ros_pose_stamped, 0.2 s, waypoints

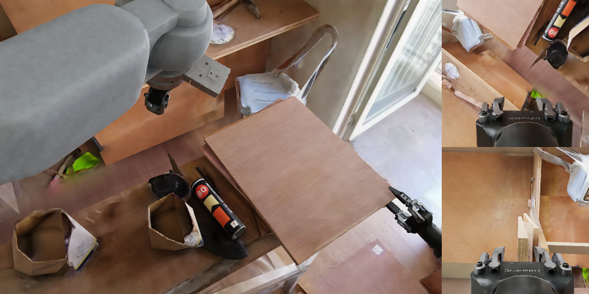R 481 -445 49, 89 45 2, 2 -1 -100, 52. L 577 134 404, 53 10 -84, -75 52 -41, 60. Camera 88 78 869, 60 -7 -80, -11 -99 0
right_pose: {position: {x: 0.4809, y: -0.4445, z: 0.0495}, orientation: {x: -0.600, y: 0.362, z: -0.381, w: 0.603}}
right_gripper: {position: 0.0517}
left_pose: {position: {x: 0.5773, y: 0.1339, z: 0.4040}, orientation: {x: -0.483, y: 0.829, z: -0.093, w: 0.265}}
left_gripper: {position: 0.0601}

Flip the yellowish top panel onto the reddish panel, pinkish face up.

right_pose: {position: {x: 0.4455, y: -0.4548, z: 0.0467}, orientation: {x: -0.603, y: 0.366, z: -0.367, w: 0.606}}
right_gripper: {position: 0.0532}
left_pose: {position: {x: 0.5774, y: 0.1339, z: 0.4042}, orientation: {x: -0.484, y: 0.829, z: -0.094, w: 0.265}}
left_gripper: {position: 0.0607}
